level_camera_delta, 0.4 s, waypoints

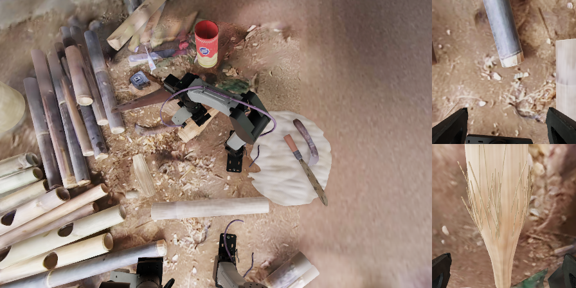R -89 817 355, 3 100 3, -67 0 74, 88. L -198 679 -213, -25 97 0, 3 0 100, 61. Camera 940, 0 96 26, 100 0 0

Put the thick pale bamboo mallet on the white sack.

R504585492496498502501 L500500500500500500501
